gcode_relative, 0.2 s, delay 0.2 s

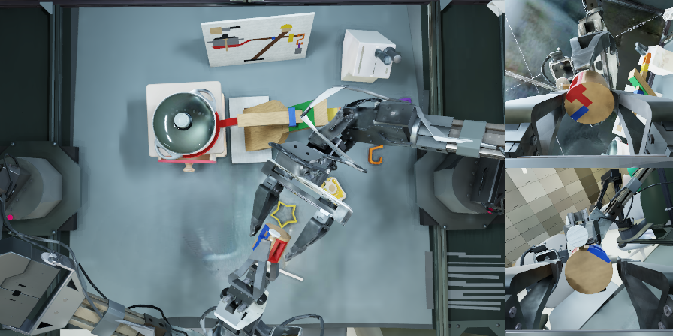R -88 -34 273, -82 57 1, 50 73 -47, 60. L -89 -31 273, 86 -46 20, 5 -33 -94, 45. Camera 0 2 848, 5 -1 -100, -1 -100 1

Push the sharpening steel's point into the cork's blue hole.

T1 G91 G1 X12.0 Y-8.8 Z-1.0 A0.0 B0.0 C0.0 S61.0
T2 G91 G1 X0.1 Y0.1 Z0.5 A0.0 B0.0 C0.0 S0.0
